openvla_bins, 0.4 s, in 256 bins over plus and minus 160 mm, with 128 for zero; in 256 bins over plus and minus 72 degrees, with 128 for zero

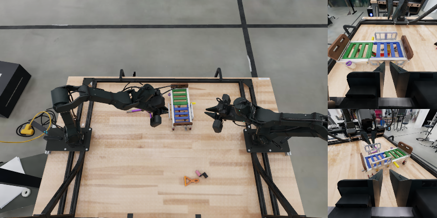R 213 12 984, -81 -11 57, 39 -83 40, 14. L 15 11 1017, 79 24 56, 4 89 -44, 10. Camera 1017, 0 -44 -90

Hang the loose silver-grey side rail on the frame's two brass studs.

128 128 128 128 128 128 43 129 128 129 128 128 128 0
